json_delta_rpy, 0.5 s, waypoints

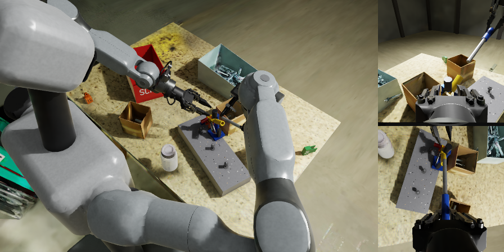R 505 -227 277, 30 10 -95, 95 3 30, 19. L 533 -4 188, 48 -75 -46, -84 -54 0, 44. Camera -48 -480 1045, 43 44 -79, 71 -70 0

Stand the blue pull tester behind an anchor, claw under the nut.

{"right": {"position": {"x": 0.1, "y": 0.0, "z": 0.2}, "grip": 0.00}, "left": {"position": {"x": 16.6, "y": -23.1, "z": -12.6}, "rotation": {"roll": -0.1, "pitch": -0.1, "yaw": 0.2}, "grip": 0.50}}
